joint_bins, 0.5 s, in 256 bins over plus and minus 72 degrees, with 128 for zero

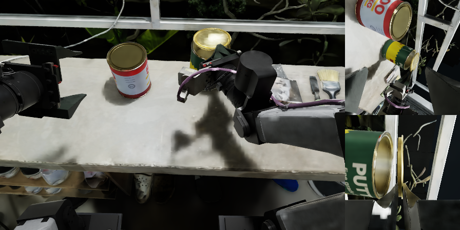R joints 16 90 30 51 -8 -91, 426 -117 175, 90 41 -14, 13 5 99, 6. L joints 9 47 47 -36 14 -81, 278 200 241, 82 -11 -57, 56 -7 82, 87. Camera -9 -7 586, 50 2 -87, 2 -100 -1

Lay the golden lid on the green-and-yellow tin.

128 137 125 142 128 128 0 128 128 128 128 128 128 254
